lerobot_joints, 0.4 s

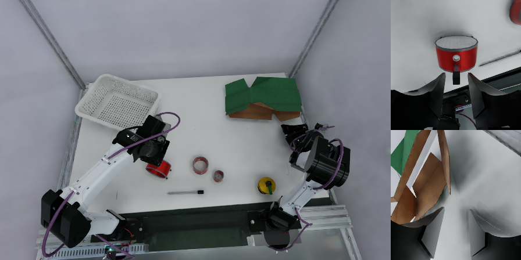R joints -32 108 31 56 -21 45, 398 -455 33, 93 -15 -35, -37 -56 -74, 45. L joints -35 81 69 -58 -4 -9, 236 151 143, 30 -14 -94, -42 -91 0, 43. Camera -85 13 959, 48 -3 -88, -6 -100 0
{"right_j1.pos": -31.7, "right_j2.pos": 108.0, "right_j3.pos": 31.2, "right_j4.pos": 56.1, "right_j5.pos": -21.3, "right_j6.pos": 44.7, "right_grip.pos": 49, "left_j1.pos": -35.0, "left_j2.pos": 80.8, "left_j3.pos": 69.3, "left_j4.pos": -58.1, "left_j5.pos": -3.7, "left_j6.pos": -9.2, "left_grip.pos": 47}

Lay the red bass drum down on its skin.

{"right_j1.pos": -32.2, "right_j2.pos": 107.7, "right_j3.pos": 32.7, "right_j4.pos": 59.8, "right_j5.pos": -22.5, "right_j6.pos": 44.5, "right_grip.pos": 49, "left_j1.pos": -35.0, "left_j2.pos": 80.8, "left_j3.pos": 69.3, "left_j4.pos": -58.1, "left_j5.pos": -3.7, "left_j6.pos": -9.2, "left_grip.pos": 45}
